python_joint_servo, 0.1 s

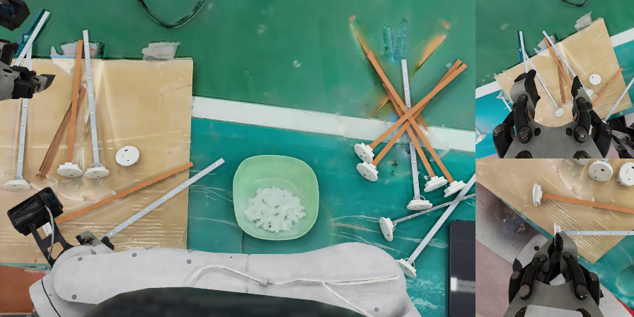R joints -25 -108 -10 -74 -19 55 55, 254 252 77, 26 29 -92, 68 -73 -4, 2. L joints 41 -22 -39 -94 16 0 -49, 507 367 171, 51 -18 -84, -33 -94 0, 59. Camera 183 -2 1017, 26 4 -96, 14 -99 0
right.servo_j([-0.433, -1.890, -0.180, -1.296, -0.336, 0.961, 0.955])
right.gripper.move(0.002)
left.servo_j([0.714, -0.391, -0.680, -1.632, 0.285, 0.006, -0.853])
left.gripper.move(0.059)

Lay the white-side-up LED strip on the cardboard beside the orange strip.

right.servo_j([-0.434, -1.895, -0.181, -1.291, -0.336, 0.957, 0.953])
right.gripper.move(0.000)
left.servo_j([0.712, -0.388, -0.684, -1.631, 0.281, 0.004, -0.851])
